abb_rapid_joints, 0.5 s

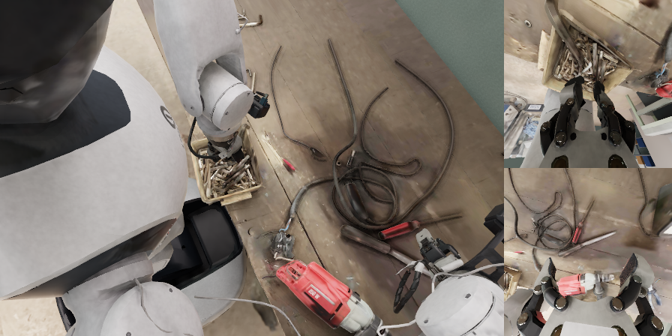R joints -46 -18 72 -114 -15 15 80, 460 -348 220, 55 14 -82, 26 -97 1, 120. L joints -49 -87 40 -127 -147 30 20, 209 26 91, 0 -5 -100, 39 -92 5, 16. Camera 145 -233 775, 14 30 -94, 91 -42 0
T_ROB_R: MoveAbsJ [-46.3,-18.2,71.7,-114.0,-15.2,14.6,79.7], vmax, fine, tool0;
T_ROB_R: g_MoveTo 120.2;
T_ROB_L: MoveAbsJ [-49.2,-86.5,40.0,-127.1,-146.9,29.6,19.7], vmax, fine, tool0;
T_ROB_L: g_MoveTo 16.1;

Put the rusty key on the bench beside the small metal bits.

T_ROB_L: MoveAbsJ [-46.5,-89.8,40.0,-125.1,-148.2,27.4,21.2], vmax, fine, tool0;
T_ROB_L: g_MoveTo 15.6;
